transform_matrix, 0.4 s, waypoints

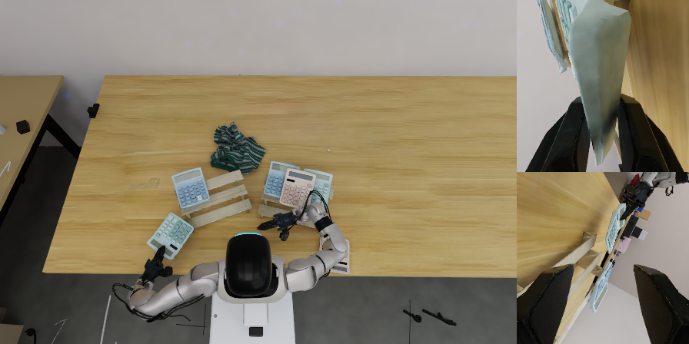R 210 -26 149, -17 93 -34, -41 25 88, 46. L 150 359 71, 95 -23 -22, -16 25 -96, 16. Camera -166 -20 1192, 51 0 -86, 0 -100 0
right matrix: -0.898 -0.405 -0.169 0.210 -0.286 0.248 0.925 -0.026 -0.333 0.880 -0.339 0.149; gripper: 0.046
left matrix: -0.273 -0.165 0.948 0.150 -0.942 0.246 -0.229 0.359 -0.195 -0.955 -0.222 0.071; gripper: 0.016

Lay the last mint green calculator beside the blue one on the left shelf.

right matrix: -0.899 -0.404 -0.170 0.210 -0.286 0.248 0.926 -0.026 -0.332 0.880 -0.338 0.149
left matrix: -0.653 0.134 0.745 0.172 -0.680 0.328 -0.656 0.256 -0.332 -0.935 -0.123 0.090; gripper: 0.000
